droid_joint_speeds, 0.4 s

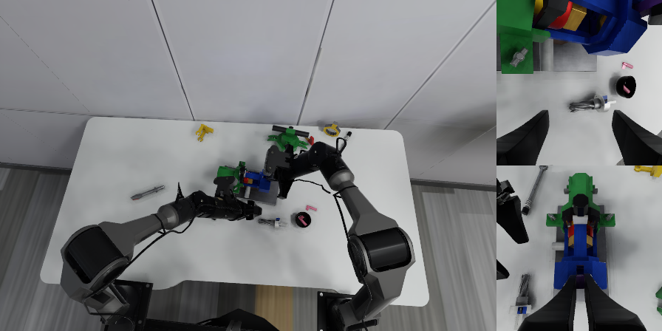R joints 16 109 -77 36 56 -86, 365 -93 135, 5 53 -84, 99 -13 -2, 8. L joints -41 106 -54 -68 22 23, 266 -31 84, 16 -60 -78, -12 -80 59, 70. Camera 58 -45 958, 38 3 -92, 5 -100 -1

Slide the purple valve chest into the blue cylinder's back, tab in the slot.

[0.05, 0.03, -0.04, -0.01, -0.01, 0.05, 1.00, 0.00, 0.00, 0.00, 0.00, 0.00, 0.00, 0.29]
